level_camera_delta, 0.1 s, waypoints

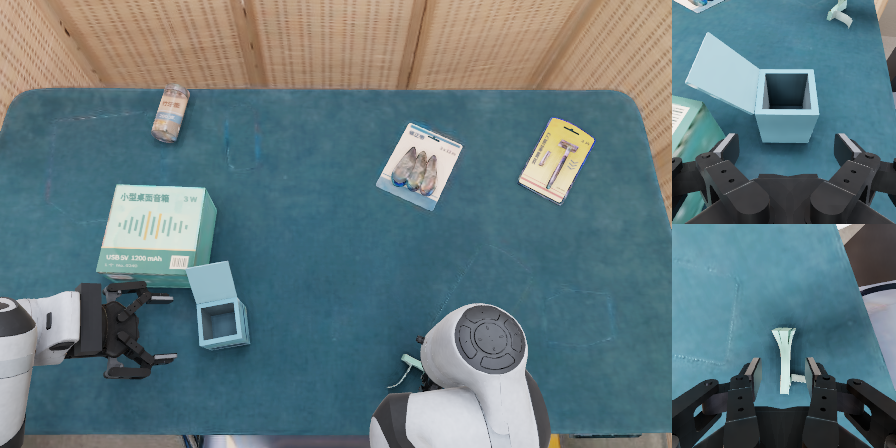R 172 795 64, 4 100 0, -40 2 -91, 40. L -261 763 119, 72 68 14, 19 -1 -98, 85. Camera 859, 1 93 37, 100 -1 0

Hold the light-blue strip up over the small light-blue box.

R490533503500501505501 L501500500500500500501
